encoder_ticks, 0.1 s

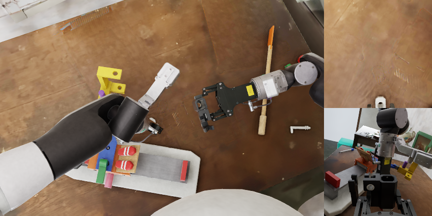R joints 5 66 -34 -84 54 -44 64, 329 -199 153, 15 99 -7, 95 -12 28, 46. L joints -85 10 112 -86 -111 48 25, 378 -64 41, 14 -23 -96, -87 -50 0, 37. Camera 154 5 979, 25 -12 -96, -44 -90 0
2100,2801,1659,1095,2659,1543,2776,46,1084,2162,3321,1065,781,2590,2333,37

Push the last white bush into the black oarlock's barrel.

2100,2801,1659,1095,2659,1543,2776,1,1095,2154,3325,1077,785,2582,2335,36
